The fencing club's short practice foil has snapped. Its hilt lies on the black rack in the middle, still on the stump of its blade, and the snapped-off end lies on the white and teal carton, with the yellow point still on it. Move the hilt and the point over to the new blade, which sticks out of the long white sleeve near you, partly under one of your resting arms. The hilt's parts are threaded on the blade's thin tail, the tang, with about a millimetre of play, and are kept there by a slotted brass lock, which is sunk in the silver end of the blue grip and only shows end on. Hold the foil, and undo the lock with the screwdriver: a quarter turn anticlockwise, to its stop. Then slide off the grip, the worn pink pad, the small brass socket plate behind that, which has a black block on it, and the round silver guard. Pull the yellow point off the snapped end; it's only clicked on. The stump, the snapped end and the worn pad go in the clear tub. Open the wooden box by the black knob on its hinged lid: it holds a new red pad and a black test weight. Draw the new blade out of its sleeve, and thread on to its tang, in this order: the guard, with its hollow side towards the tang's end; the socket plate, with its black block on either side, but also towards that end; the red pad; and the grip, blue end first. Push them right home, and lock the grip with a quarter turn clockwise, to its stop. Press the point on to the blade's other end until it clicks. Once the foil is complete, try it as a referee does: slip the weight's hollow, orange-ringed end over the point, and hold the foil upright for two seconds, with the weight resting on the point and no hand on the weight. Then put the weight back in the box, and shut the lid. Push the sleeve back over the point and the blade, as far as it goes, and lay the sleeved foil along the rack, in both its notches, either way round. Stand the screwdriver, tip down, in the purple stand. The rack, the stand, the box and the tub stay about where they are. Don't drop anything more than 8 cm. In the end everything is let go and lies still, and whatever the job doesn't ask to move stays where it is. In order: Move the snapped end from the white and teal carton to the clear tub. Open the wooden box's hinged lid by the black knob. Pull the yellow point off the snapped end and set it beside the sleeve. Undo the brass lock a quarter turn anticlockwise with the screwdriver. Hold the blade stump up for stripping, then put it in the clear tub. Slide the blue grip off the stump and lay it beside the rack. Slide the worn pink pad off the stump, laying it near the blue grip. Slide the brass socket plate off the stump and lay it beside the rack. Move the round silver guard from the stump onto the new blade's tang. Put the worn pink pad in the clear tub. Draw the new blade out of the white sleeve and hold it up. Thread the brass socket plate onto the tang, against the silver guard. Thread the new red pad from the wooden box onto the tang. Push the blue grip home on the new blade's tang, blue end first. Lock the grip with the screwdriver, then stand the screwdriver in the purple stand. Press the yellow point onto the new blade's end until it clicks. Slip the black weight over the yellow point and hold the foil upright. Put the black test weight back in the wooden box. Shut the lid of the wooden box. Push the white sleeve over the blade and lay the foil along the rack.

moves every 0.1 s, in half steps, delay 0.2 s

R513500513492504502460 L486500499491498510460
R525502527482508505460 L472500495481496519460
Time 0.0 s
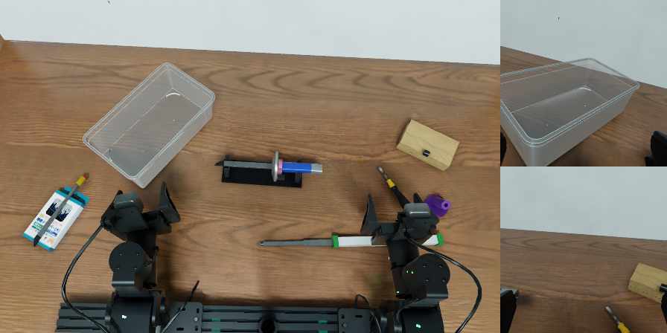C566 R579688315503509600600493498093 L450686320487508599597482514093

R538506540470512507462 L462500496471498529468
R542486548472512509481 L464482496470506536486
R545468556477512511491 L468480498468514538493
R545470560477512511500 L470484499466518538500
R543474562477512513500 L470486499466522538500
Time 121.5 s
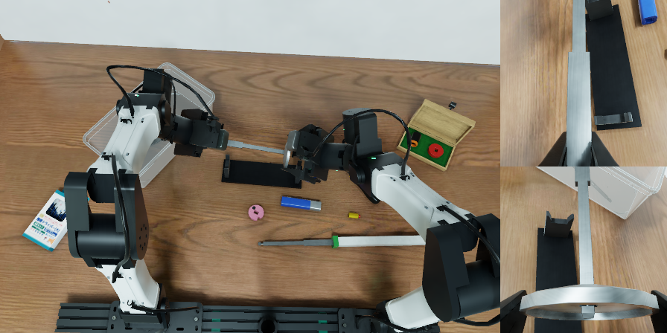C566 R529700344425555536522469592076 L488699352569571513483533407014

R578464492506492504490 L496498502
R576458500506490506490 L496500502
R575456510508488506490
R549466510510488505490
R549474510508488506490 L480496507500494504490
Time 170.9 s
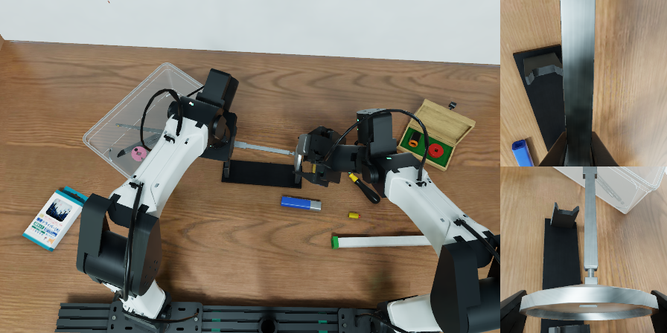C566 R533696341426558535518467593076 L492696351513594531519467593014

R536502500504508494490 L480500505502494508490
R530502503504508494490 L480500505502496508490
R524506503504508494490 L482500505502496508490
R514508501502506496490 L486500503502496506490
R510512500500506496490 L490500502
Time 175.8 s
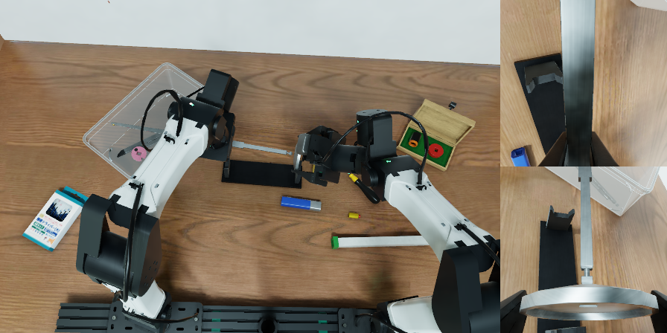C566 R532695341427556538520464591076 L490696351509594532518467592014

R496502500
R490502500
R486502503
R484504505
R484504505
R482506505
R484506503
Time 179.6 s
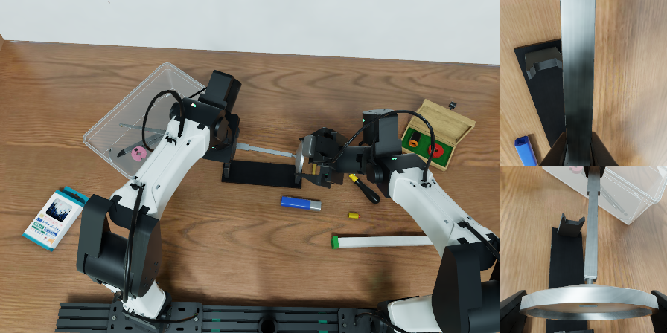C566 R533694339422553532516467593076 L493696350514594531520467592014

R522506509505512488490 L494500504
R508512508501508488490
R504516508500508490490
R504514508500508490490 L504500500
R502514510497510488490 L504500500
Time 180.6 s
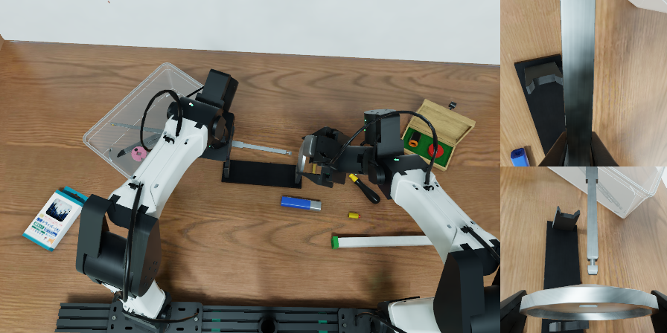C566 R535693339425556535517465592076 L490696351509594532518466592014

R508510508498508494490
R506508508500508494490
R504506506500506496490
R502504502
hold
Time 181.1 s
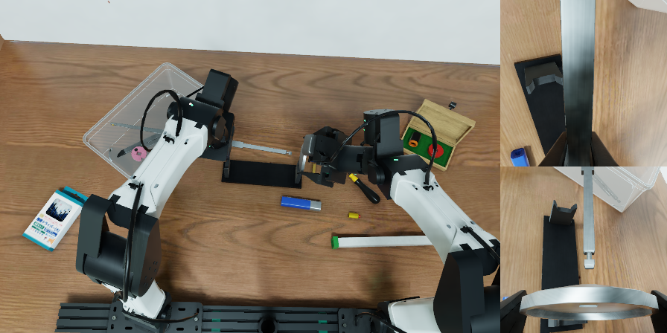C566 R536694340427558537519465592076 L490696351509594532518466592014

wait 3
R500502496
R500502496
R500502496
R500502496
R500502496
R494508500
R488512503
R486516503
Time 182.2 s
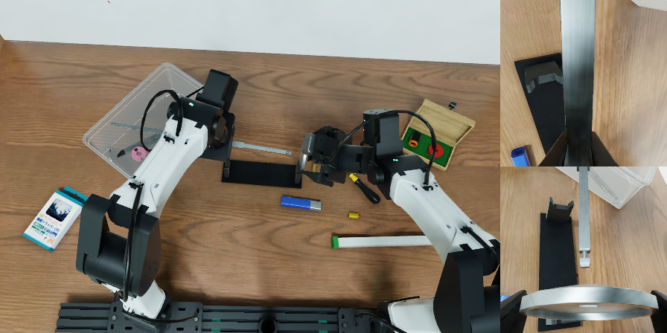C566 R536694341428558539520464591076 L490696351509594532518467592014

R492518500
R492520502494502498490
R490520504494502498490
R486522505492502498490
R486524505492502498490
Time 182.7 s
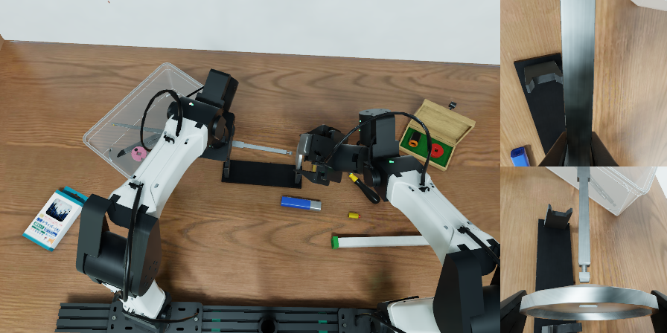C566 R533693341427556539519462590076 L490696351509594532518467592014

R492524506492502498490
R498524506492502496490
R500524506492502496490
R500522506494502498490
R500522506494502498490
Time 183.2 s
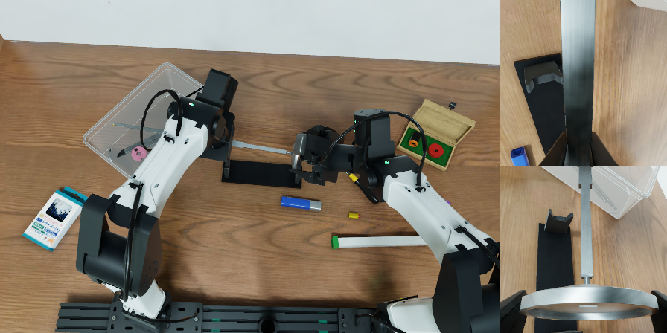C566 R531693341427556539519462590076 L490696351509594532518467592014

R500522506492502498490
R500518504494502498490
R500508504
hold
hold
R494500504
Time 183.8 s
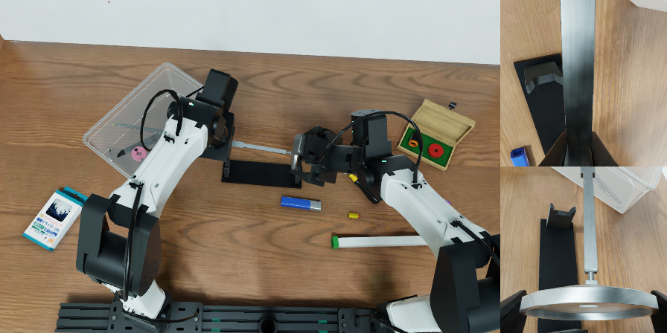C566 R531696341428558538520465591076 L490696351509594532518467592014

R490500504
R484500505
R482496505
R480496505
R478494505 L504498498
R480492503 L506498498
R484492503 L510498498
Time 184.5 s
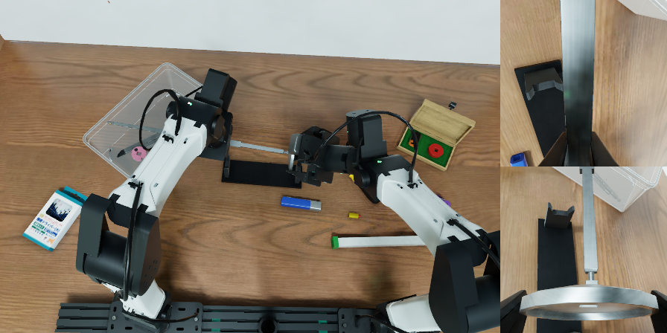C566 R530697342429559539521465591076 L489696352507594533518466592014

R486490501 L512498497
R486490501502494502490 L512498497
R486490501502494502490 L510498498
R486490501502494502490 L510498498
R486490501502494502490 L512498497
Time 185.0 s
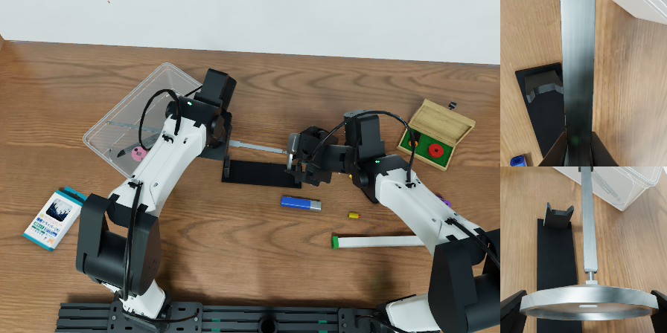C566 R529697343430560539522465591076 L488696352506594533518466593014

R490492498 L512498495
hold
R506502500 L496498502
R508504502 L490498504
R508504504 L490498504
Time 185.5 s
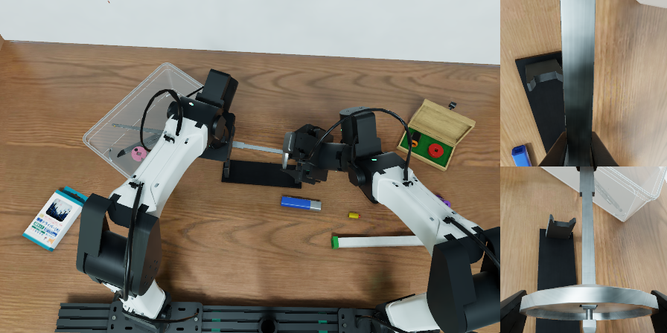C566 R526696342427558537519464592076 L491696351510594531518467593014

R508504504 L490498504
R508504504 L490498504
R506504502 L490498504
R504504502 L490498504
R504504502 L492498504
R504504502 L492498502
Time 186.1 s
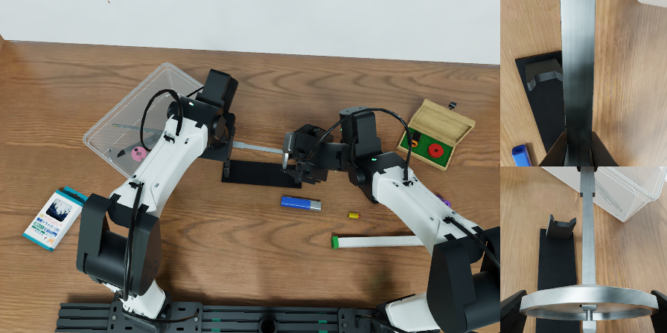C566 R526696342427558537518464592076 L491696351510594531518467593014

R490504504 L492498502
R474504507 L494498502
R456504510 L496500500
R441502513
R430498511 L504500498
R428496512 L504500496
R434496511498504504490 L506500496
R440496511498504504490 L506500496
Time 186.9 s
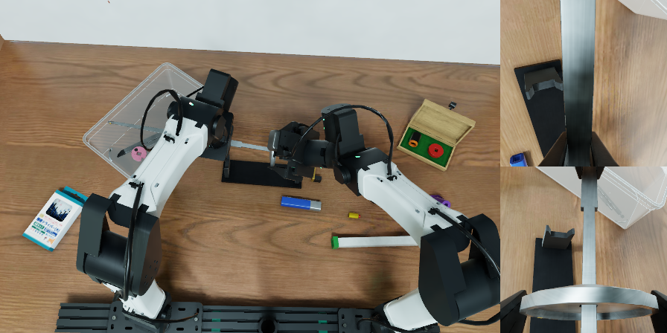C566 R518697345428559537517463591076 L489696352507594533518466592014

R462496506498504504490 L504500496
R478496503498504502490 L504500498
R488498501498504502517 L502500498
R488498501498504502517
R488496501500502502513
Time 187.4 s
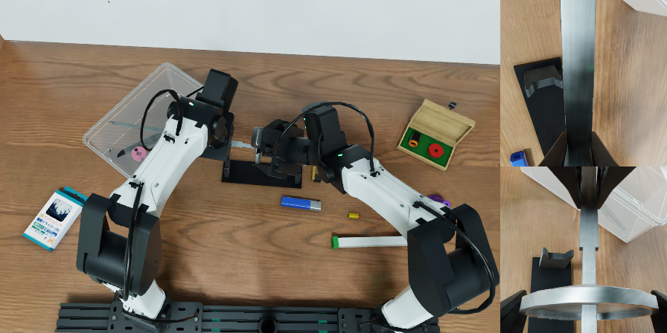C566 R511697346428559537518464591078 L490696351508594533518466592014

R488490499 L496500500
R490488500 L494500500
R494490500 L492500500
R516480491500502502500 L494500500
R535470480 L494500500
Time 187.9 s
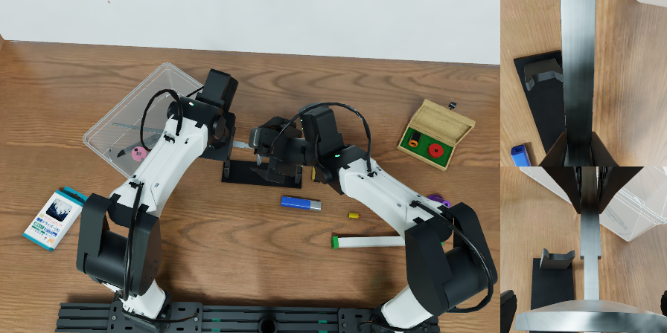C566 R510698346429559538519465592092 L491696351511594532518467593014

R563434473502502502460 L494500500
R581398470506502504460 L494500500
R591410473500496504460 L496500502
R581422482500490506460 L492508502
R570430489500486508460 L488516503496498508490
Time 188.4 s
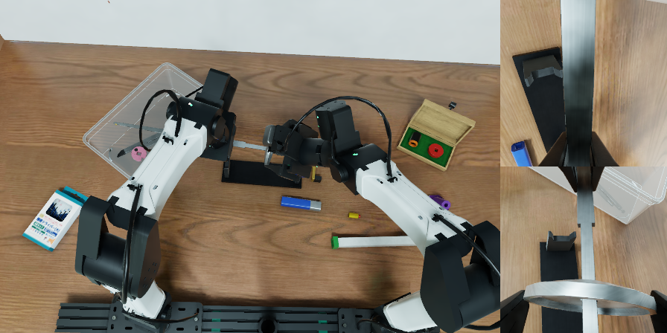C566 R520693343433564537523470593076 L492695351513594533519465592014

R570452495502488508490 L478516505497496510490
R574474502502490508490 L474516507499494512490
R580496506498492506490 L468518508499494514490
R563500509502494504490 L472516505499496512490
R546514504500488504490 L498514496496502502490
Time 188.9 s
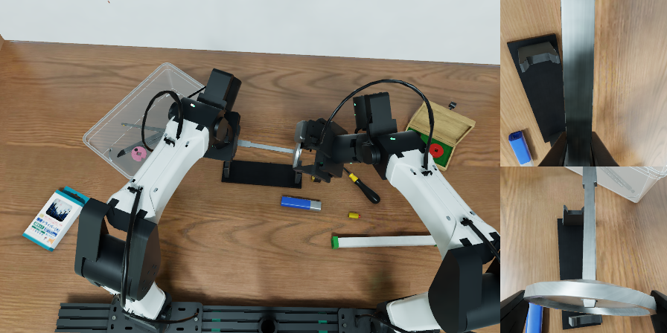C566 R535690340432568528522482596076 L493694351513593534518464592014

R546524496496488504490 L519508489494508494490
R558534497494488504490 L523506489496508492490
R560544501494490504490 L522504491496506492490
R556546501498490506490 L518502493498504492490
R550548500498490506490 L516502495498504494490
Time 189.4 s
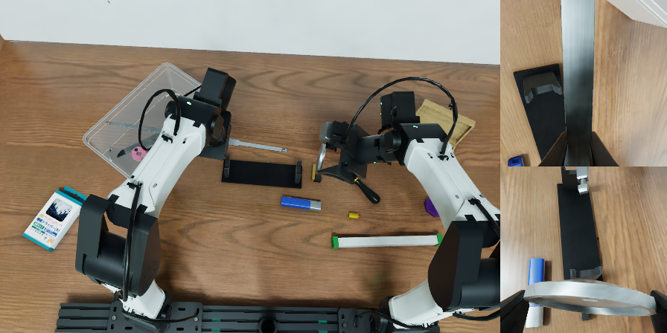C566 R548697340434572521522491597076 L488696352506594534517466592014

R542554494496490508490 L512502495
R533562488494490508490 L508502498
R527564485494492508490 L504502498
R519550481495494510490
R505546480497494510490
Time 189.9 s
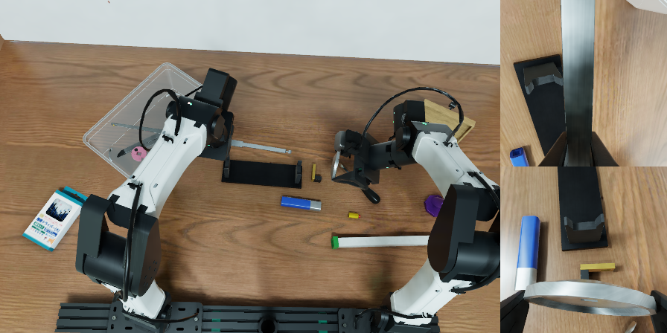C566 R559711340434574515519498598076 L490696351509594532518466592014

R493546480498494510490
R487544481497494510490
R487540479495496510490
R487530479495496510490
R485522481496496508490
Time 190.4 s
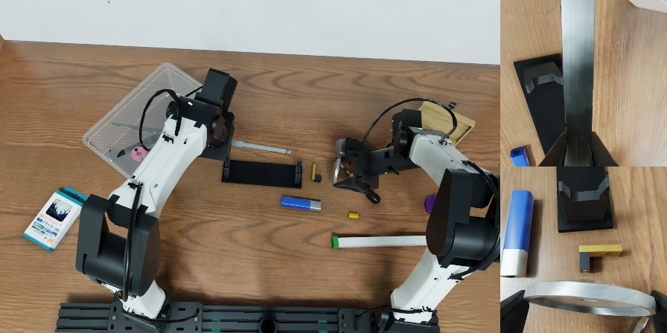C566 R561720340434574513518499598076 L490696351510594532518466592014

R483518485498496508490
R479518489498496508490
R479520487496496508490
R479520485494498508490
R483516485495498510490
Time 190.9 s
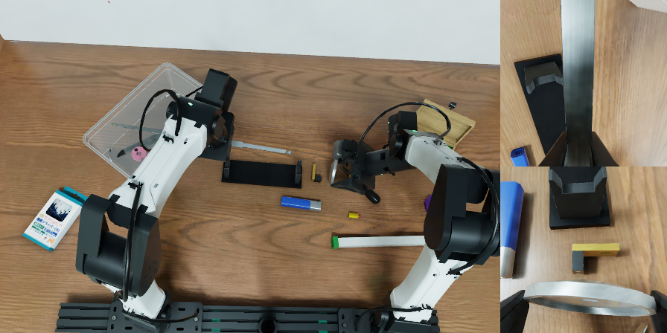C566 R560723342434574514517496599076 L490696351510594532518467593014

R485512481495500510490
R487510479494500508490
R489506479492498508490
R489504477492498508490
R489504479494498508490
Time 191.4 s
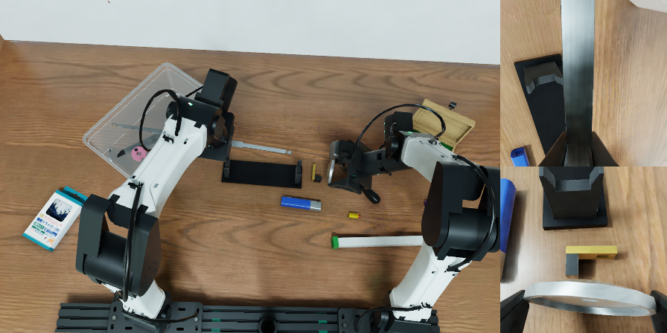C566 R559725343434574515517495598076 L490696351510594532518467593014

R489504481494498508490
R491500486496498506490
R496500492
R498500496
hold
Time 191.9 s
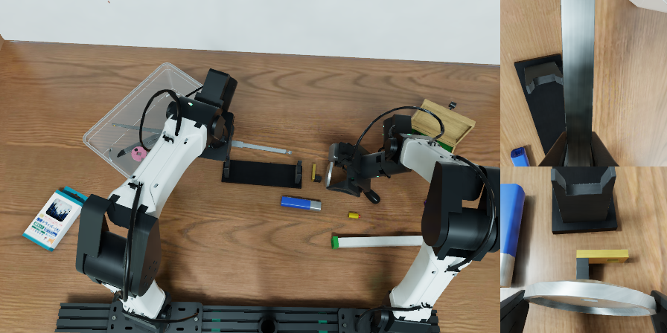C566 R558726341432572513517498599076 L490696351510594532518467593014

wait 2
R492514500
R484528501
R476540499
R476552495
R482562491490502495490
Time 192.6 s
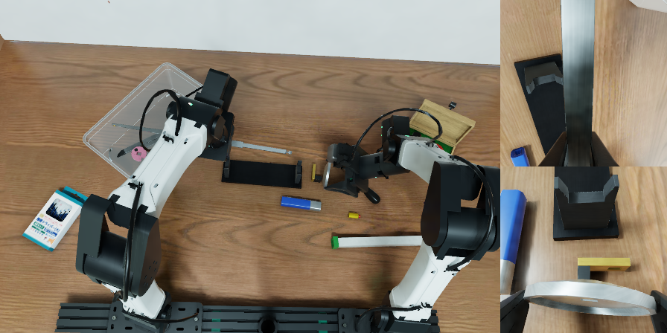C566 R556726341429569514515496599076 L490696351510594532518467593014

R487570485486502491490
R497568480483502487490
R505568476481504481490
R509568474481504479490
R511568473481504477490
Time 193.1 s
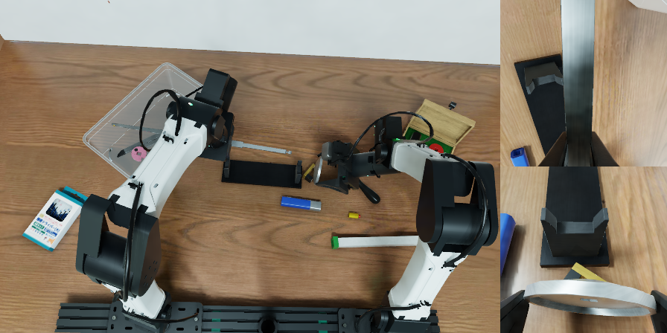C566 R550726344424562517515492599076 L490696351509594532518467593014

R511568473481502477490
R511568473481502477490
R511568475483502477490
R511568475483502477490
R511568473481502477490
R511568473481502477490
R511568475483502477490
R511568475483502477490
R511568473483502477490
R511536485487502477490
R512506497493504476490
R510464494497504476490
R510424494503506476490
R503398486521508477490
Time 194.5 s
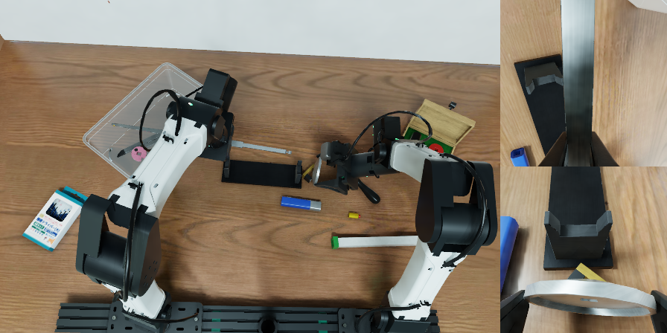C566 R550726343424564514514495599076 L490696351509594532518467592014

R493380482537510482490
R482380469543512484490
R480392467543514484490
R469414480535516486490
R462432492527516489490
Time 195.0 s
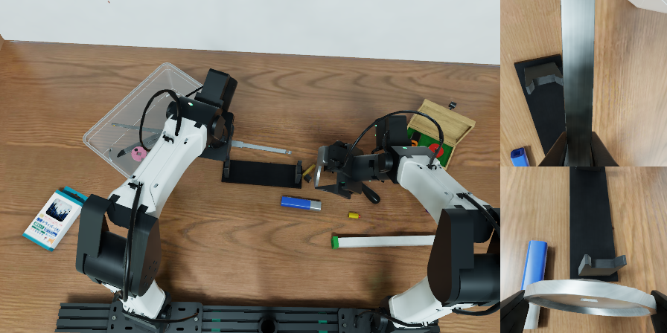C566 R547708335431568524514479597076 L490696351509594532518467592014

R470466503512516491490
R487486511504518494490
R497492518502518494490
R497492516502514496490
R495492516504512496490
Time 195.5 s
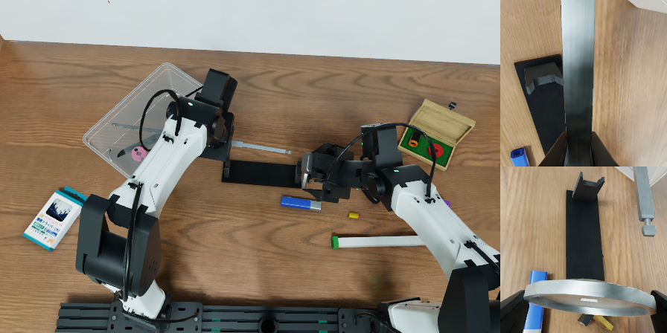C566 R538700332434567534514467593076 L490696351509594532518467592014

R495492518504510498490
R501494518504510496490
R505494516504510496490
R507492518504510496490
R507492518504510498490
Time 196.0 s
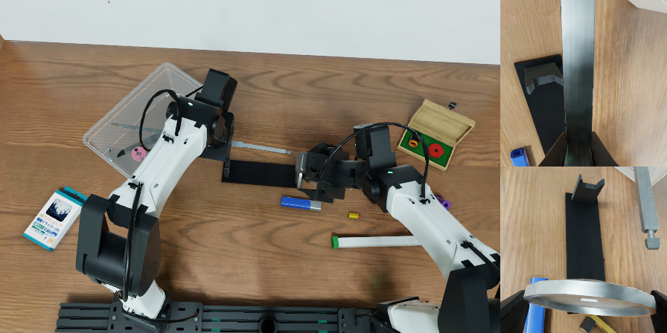C566 R536700332435568534515467593076 L490696351509594532518467592014

R509490518506510498490
R507490516506508498490
R507494512504508498490
R504492508504504498490
R502492506
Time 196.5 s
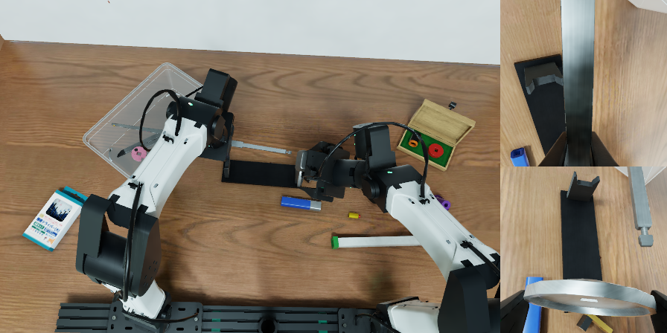C566 R536700333437568537517466593076 L490696351509594532518467592014

R502492502
R500492502
R500492502
R500492502
R500492502
R498492502
R500492502
R500492502
R500492502
R498494502
R498496502
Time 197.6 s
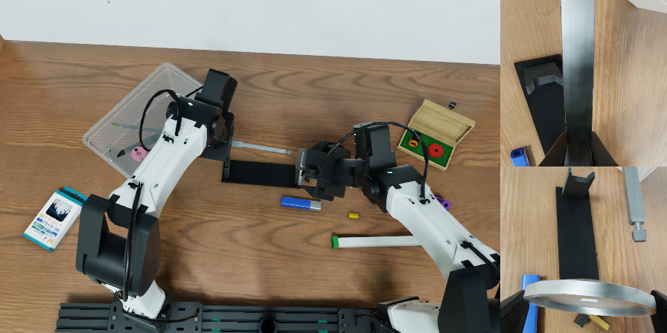C566 R537700334438569538519466592076 L490696351509594532518467592014

R500496502
R500496502
R498496502
R498496502
R500496502
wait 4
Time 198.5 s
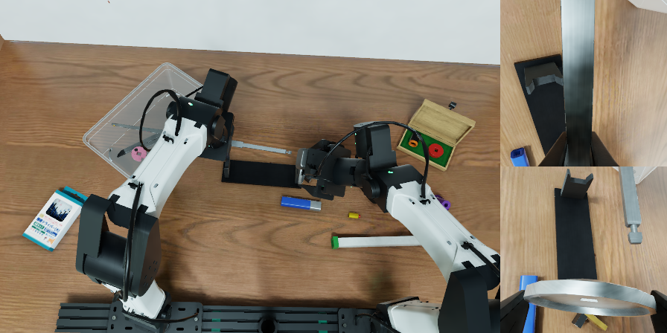C566 R537699334438568539518465592076 L490696351509594532518467592014

R503492512496496504490
R503488522492490506490
R501490526492488508490
R491492524493484510490
R481486519495478512490
R483490515497482510490
R490500508498488506490
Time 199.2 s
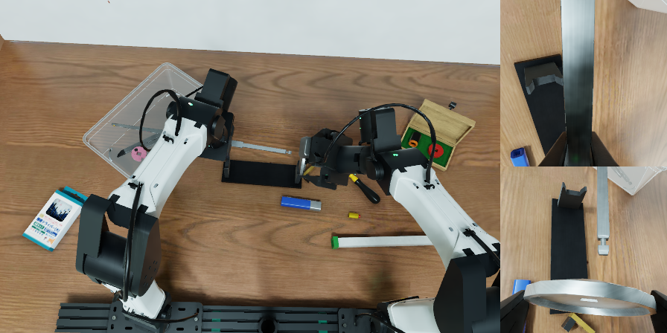C566 R536694338433567533514467593076 L490696351509594532518467592014

R496516500494494504490
R500522500492498502490
R500524502492500500490
R502524502492500500490
R502520502492500500490
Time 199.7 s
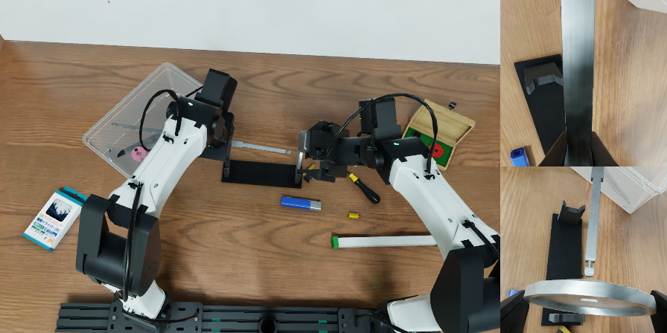C566 R534691340429564530509466594076 L490696351509594532518467592014

R502512500
hold
hold
hold
R496502504
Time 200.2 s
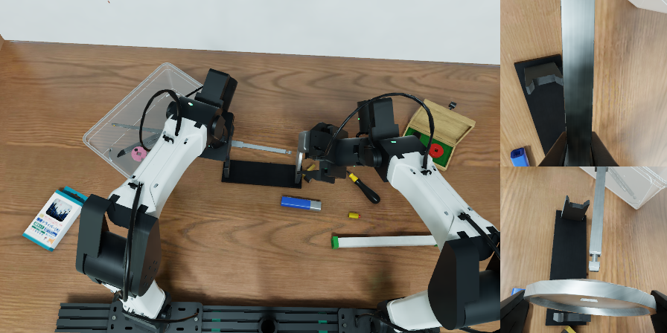C566 R535693340429565528509469595076 L490696351509594532518467592014

R490504506
R490504506
R486502507
R482498507
R482498507
R486500503
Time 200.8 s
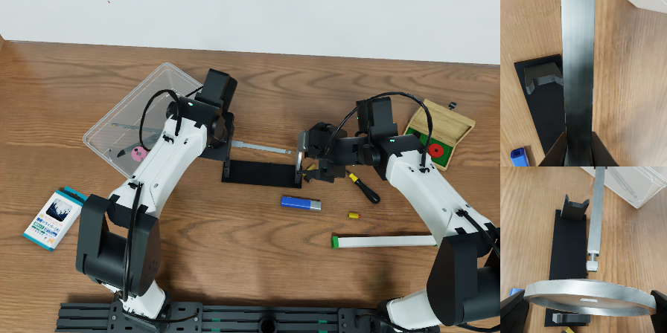C566 R534694341429565528509470595076 L490696351509594532518467592014

R490502502
R490502502
R490502502
R492502500
R496502500
hold
